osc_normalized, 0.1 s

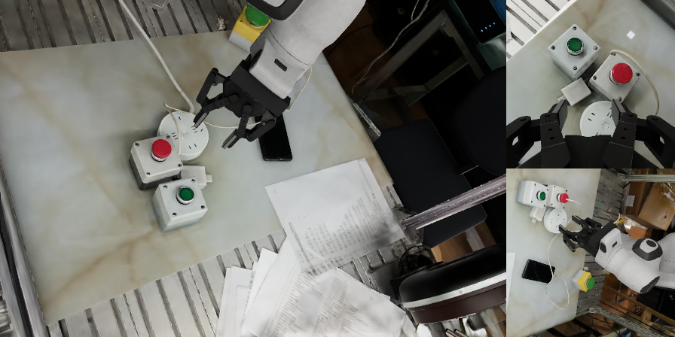R 535 -73 144, 14 -37 -92, -75 -64 15, 52. Camera 810 -407 749, -26 51 -82, 40 83 39

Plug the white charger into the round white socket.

[0.022, 0.019, -0.032, -0.054, -0.026, -0.107, -0.22]
